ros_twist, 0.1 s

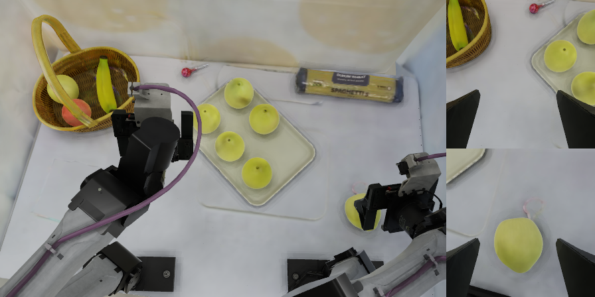R 155 -307 109, 70 23 -67, 18 -97 -15, 86. L 271 141 212, 86 7 -51, 2 -99 -10, 87. Camera -2 -22 885, 33 5 -94, 2 -100 -5

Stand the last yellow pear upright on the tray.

right_twist: {linear: {x: 0.000, y: 0.000, z: 0.000}, angular: {x: 0.05, y: 0.01, z: 0.02}}
right_gripper: {position: 0.087}
left_twist: {linear: {x: 0.009, y: 0.126, z: 0.084}, angular: {x: -0.03, y: 0.36, z: 0.02}}
left_gripper: {position: 0.087}
